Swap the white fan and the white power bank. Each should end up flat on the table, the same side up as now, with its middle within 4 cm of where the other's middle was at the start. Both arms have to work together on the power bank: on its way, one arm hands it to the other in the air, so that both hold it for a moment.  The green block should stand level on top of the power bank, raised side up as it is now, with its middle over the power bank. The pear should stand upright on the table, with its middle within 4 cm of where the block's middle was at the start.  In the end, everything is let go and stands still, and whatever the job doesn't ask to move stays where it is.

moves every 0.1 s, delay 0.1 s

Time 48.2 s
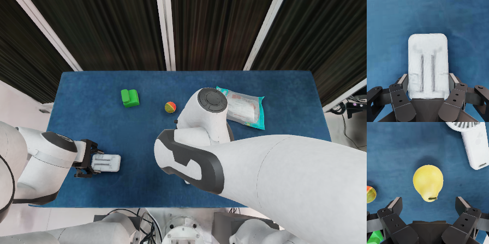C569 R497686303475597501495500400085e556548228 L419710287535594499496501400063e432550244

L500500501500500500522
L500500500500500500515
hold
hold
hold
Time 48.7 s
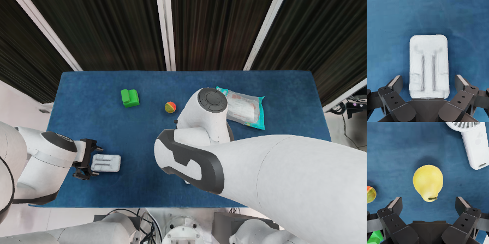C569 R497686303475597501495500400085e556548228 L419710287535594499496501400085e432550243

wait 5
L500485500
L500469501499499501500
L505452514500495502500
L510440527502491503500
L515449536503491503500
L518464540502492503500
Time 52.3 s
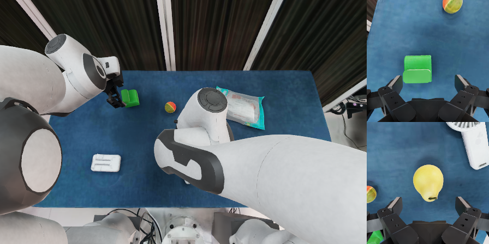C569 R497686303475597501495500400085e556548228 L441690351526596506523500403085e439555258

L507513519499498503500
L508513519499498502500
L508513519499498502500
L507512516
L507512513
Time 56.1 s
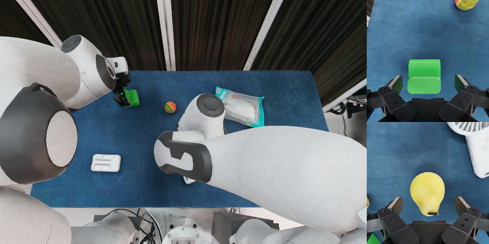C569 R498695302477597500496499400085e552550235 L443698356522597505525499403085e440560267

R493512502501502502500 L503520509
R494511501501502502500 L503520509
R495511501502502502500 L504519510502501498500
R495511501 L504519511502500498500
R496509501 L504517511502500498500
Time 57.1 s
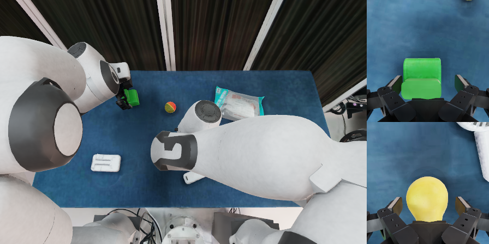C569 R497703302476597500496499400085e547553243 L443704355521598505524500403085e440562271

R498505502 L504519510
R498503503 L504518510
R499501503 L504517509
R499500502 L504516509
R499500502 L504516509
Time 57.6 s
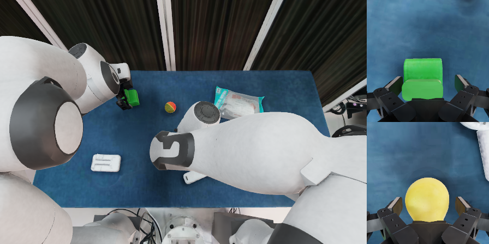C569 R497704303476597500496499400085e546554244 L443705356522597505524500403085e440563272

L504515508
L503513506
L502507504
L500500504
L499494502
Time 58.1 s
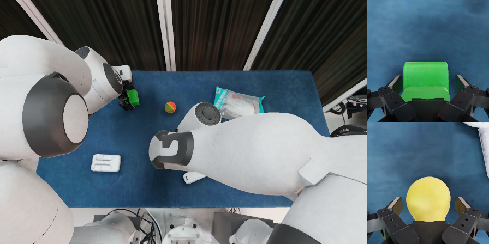C569 R497704303475597501495500400085e546554245 L444711357524597505523500403085e440566276

L499492500
L499493498
L500494496
L500494496
L501494496
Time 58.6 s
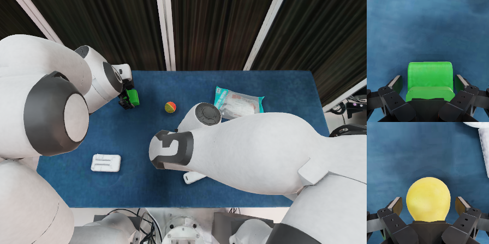C569 R497705303475597501494500400085e545554245 L444711359524597506523501403085e440567276

L501496495
L501497494
L501499494
L501500495
L500500498
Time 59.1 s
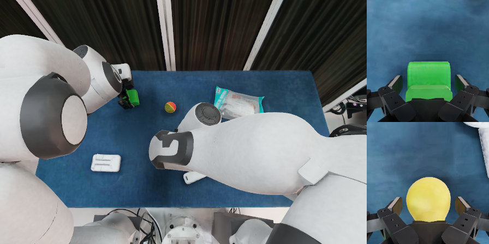C569 R497704303475597502494500400085e545554245 L444709358524597507523501403085e440566275

L500500499
L500500501
hold
R500500500500500500460 L500500501499500500460
R500500500500500500460 L500500501500500500460
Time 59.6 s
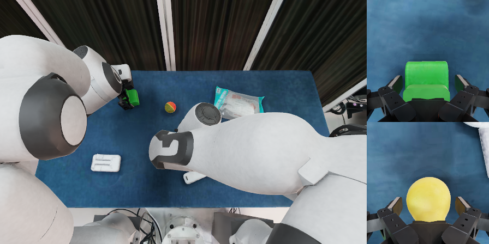C569 R497704303475597502494500400084e545554245 L444709357524597506523500403084e440566275

R500500500500500500460 L500500501500500501460
R500500500500500500460 L500500502500499501460
R500501499499500500460 L500501502500499501460
R500501499499500500460 L500501501500499501460
R500501499499500500460 L500501501500499501460
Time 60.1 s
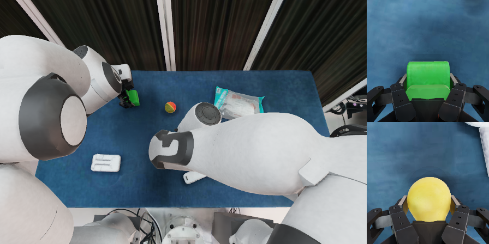C569 R497704303475597502494500400063e546554245 L444709357524597506523500403060e440565275

hold
L499501501
L498501501
L498501502
L499501502
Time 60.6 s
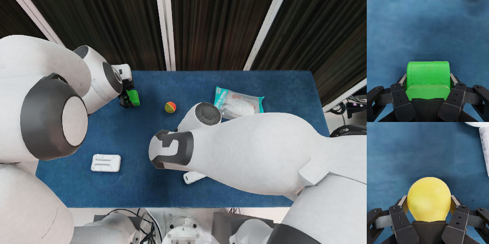C569 R497704303475597502494500400063e546554245 L444709357524597506524500403060e440565275

L499501502
hold
hold
hold
hold
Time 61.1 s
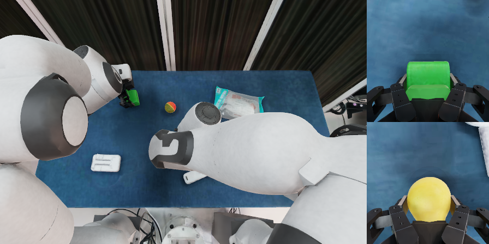C569 R496704303475597501494500400063e546554245 L444709358523597506524500403060e440565275

hold
hold
hold
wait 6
R499486501 L499487498500503500490
R498471503 L499474497500506500490
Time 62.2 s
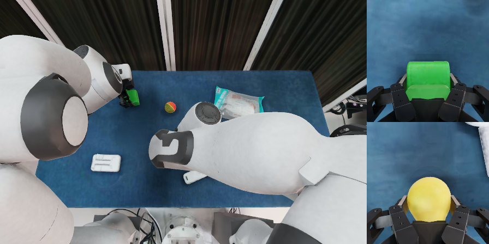C569 R496704303475597501494500400063e546554245 L444709358523597506524501403060e440565275

R488465512 L496467485500510499490
R478460522 L495462471499513498490
R470460527503500501490 L493462460499515498490
R465467531503500501490 L490468449499515498490
R464476533 L488475441500514498490
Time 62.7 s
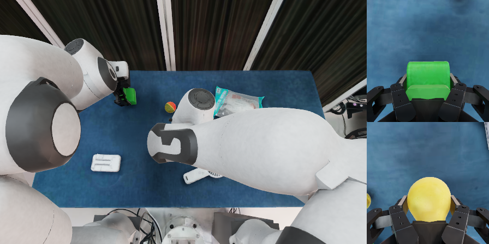C569 R492697309476597499495498400063e547554244 L442702355523597504513501401060e440561269

R463483534 L488480438500514498490
R462490536 L488483436500514498490
R460495538 L488484437500514498490
R459496539 L489485438500515498490
R458495540 L489485438500515498490
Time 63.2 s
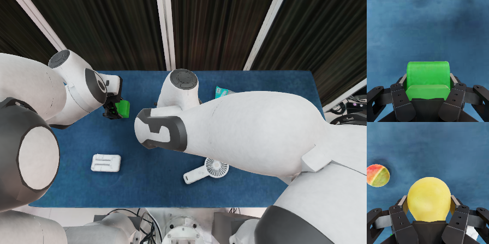C569 R480693321475597500495498400063e544556248 L437698338523597500498500400060e438555257

R458493540 L489485438500515498490
R458492540 L489485439500515498490
R457490540 L489484439500515498490
R457490540 L489485439501515498490
R457489540 L490485440501514498490
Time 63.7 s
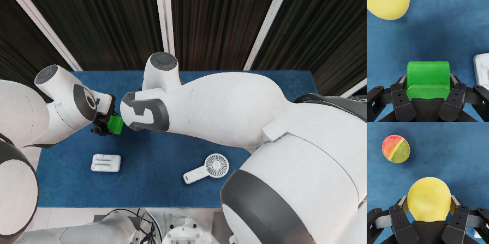C569 R467693334475597499495498400063e537564258 L432696320522597495482499402060e437551246

R456490540 L490486440501514497490
R456490541 L491487439501514497490
R456490541 L491488440501513497490
R456496540503501499490 L492495442502515497490
R458500538503501499490 L493500445502516497490
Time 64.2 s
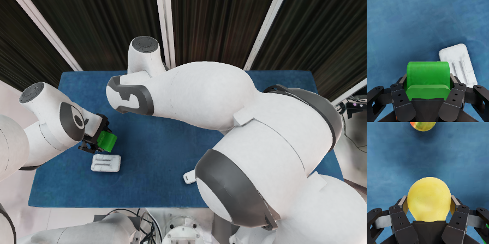C569 R455693347475597498495497400063e531573266 L427694303521597491467498406060e437548233

R461503534503500500490 L495504451502516498490
R468501527503500500490 L497504462502512498490
R476503520503500500490 L499508474502510498490
R483502514503501499490 L500510483502509498490
R486501509503501499490 L500513487502508499490
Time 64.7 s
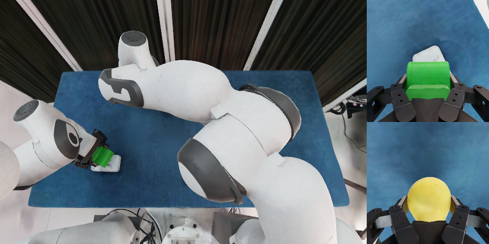C569 R446700356475597498496497400063e525584273 L425697290521597487454499411060e437547226

R488497506503501499490 L500513489502507499490
R488494505504501500490 L500515490501505499490
R489493505504501500490 L501515491500504498490
R489492505504501500490 L502515492500503498490
R489495505504501500490 L503515493500502498490
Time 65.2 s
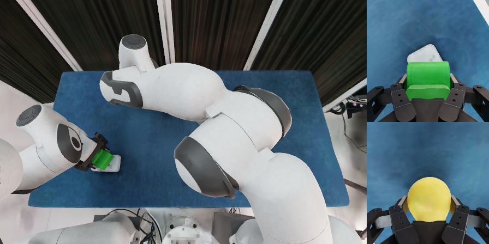C569 R446704357475597497496496400063e523588275 L424700289520597488449499414060e436548229

R489497505504501500490 L504515495
R489499505504501500490 L505513495501501497490
R489498505504501500490 L504510495501501497490
R489498505504501500490 L504507496501501497490
R489498505504501500490 L503505496
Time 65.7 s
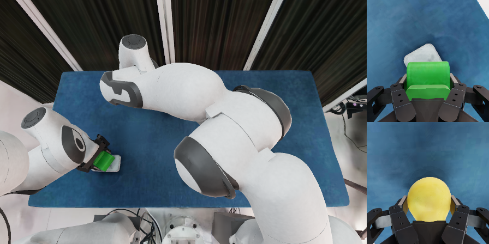C569 R445704357475597497496496400063e523588275 L424704288519597487449499414060e435548233

R489498505504501500490 L503503497501501497490
R489498505504501500490 L503503497
R489498505504501500490 L503503497
R489498505504501500490 L503503497
R489498505504501500490 L502502497
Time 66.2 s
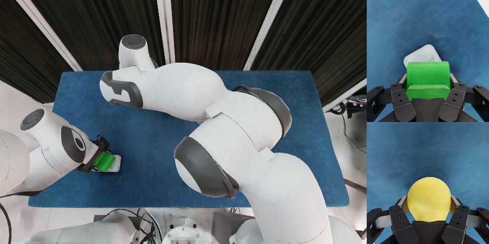C569 R445704357475597497496496400063e523588275 L425704288521597488448500414060e435548234

R489498505504501500490 L501501498
R489498505504501500490
R489498505504501500490
R489498505504501500490
R489498505504501500490
R489498505504501500522 L500499500500500500525
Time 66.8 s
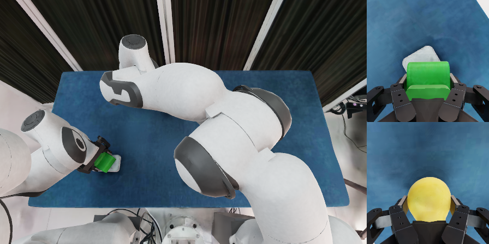C569 R445704357475597497496496400063e523588275 L425705287522597487448501415060e435548235

R489498505504501500522 L500499500500500500525
R489498505504501500522 L500499500500500500525
R489498506505501500517 L500499500500500500518
R489493505504501500506 L500499500500500500506
R492489504503500500500
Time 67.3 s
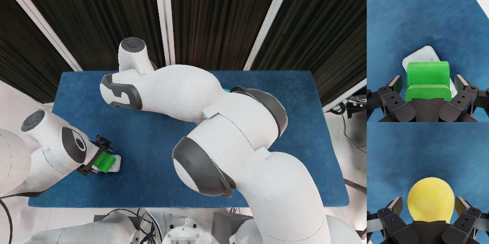C569 R444707357476597499495498400084e523590275 L425705287522597487448501415085e435548235

R496488503
R501491502
R504495499
R506498497
R505498496
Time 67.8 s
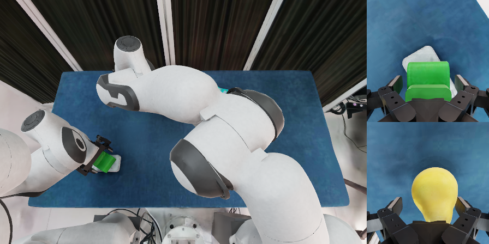C569 R442704359475597502495501400085e521590274 L425705287522597487448501415085e435548235

R504498495
R503485495 L500489500
R503471495 L500478500
R503453496 L500462500
R503439496 L499448500
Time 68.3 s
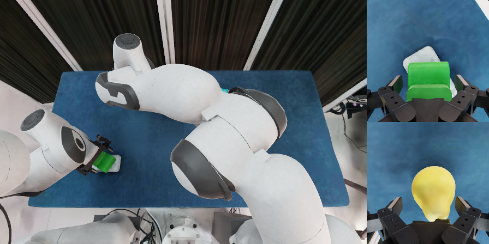C569 R442700359476597502495501400085e522588273 L425703287522597487447500415085e436548232

R504432496 L498438500
R504431495 L497433499501498502500
R504453495 L497450498501498503500
R504477496 L496469497501498504500
R503497497 L496486495499499504500
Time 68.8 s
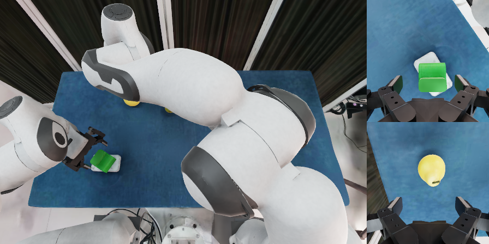C569 R442676359475597502495501400085e527578268 L426685289525596489447504415085e440548210

R502508497 L496497492497499504500
R501510498 L496501492496499504500
R499507500 L495501492497499504500
R498504501 L496500495498499503500
R497502503 L497499497
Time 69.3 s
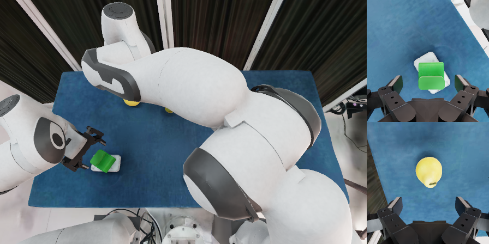C569 R443676357476597501495500400085e527576267 L426683288523597489448502415085e441549206

R497502503 L498498498
R497501503 L499498499
R497501503 L500498500
R497500502 L501498501
R497500502 L501498501
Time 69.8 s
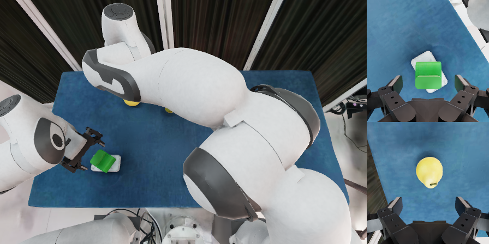C569 R443677358476597501495500400085e527577267 L425683287521597488448500414085e442549206

R498499501
R498499501
R498499501
hold
hold
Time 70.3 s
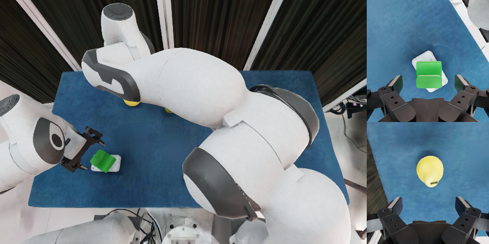C569 R443676358476597501495500400085e527577268 L425682287521597488448501414085e442549205

hold
hold
hold
hold
hold
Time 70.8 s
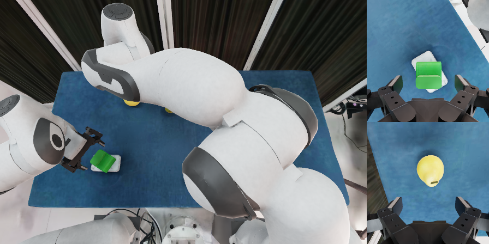C569 R442676358476597502495500400085e527577268 L425682287521597488448501414085e442549205

hold
hold
hold
hold
hold
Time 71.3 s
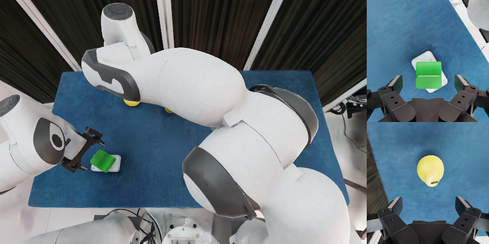C569 R442676358476597501495500400085e527577268 L425682287521597488448501414085e442549205

hold
hold
hold
hold
hold
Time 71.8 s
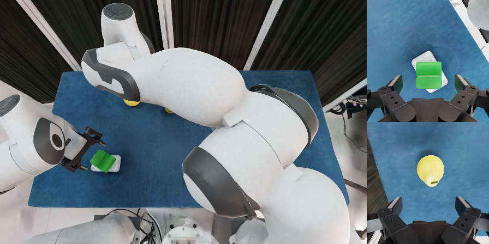C569 R442676358476597501495500400085e527577268 L425682287521597488448501415085e442549205

done
